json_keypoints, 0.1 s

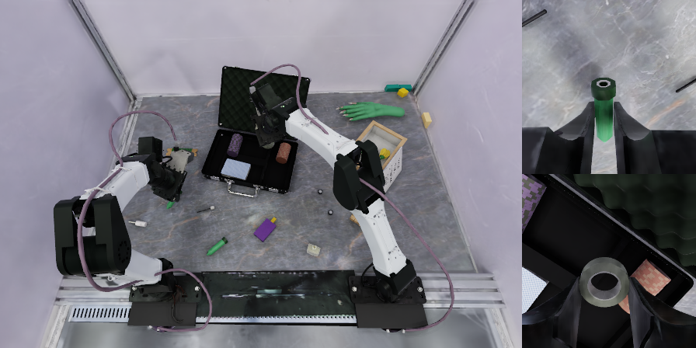R 460 19 90, 50 20 -84, 36 -93 -1, 43. L 275 317 41, 29 -15 -95, -45 -89 0, 16. Camera -112 15 859, 49 3 -87, 1 -100 -3
{"right": {"points": [399.5, -5.6, 190.9, 448.4, 47.9, 90.3, 471.3, -10.5, 89.9]}, "left": {"points": [241.0, 334.6, 154.7, 267.2, 300.8, 41.2, 283.3, 332.7, 41.1]}}

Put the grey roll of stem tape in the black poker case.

{"right": {"points": [403.2, 17.6, 190.8, 461.6, 59.0, 94.0, 470.5, 41.1, 93.8]}, "left": {"points": [241.0, 334.4, 154.9, 270.8, 307.8, 41.3, 279.8, 325.7, 41.2]}}
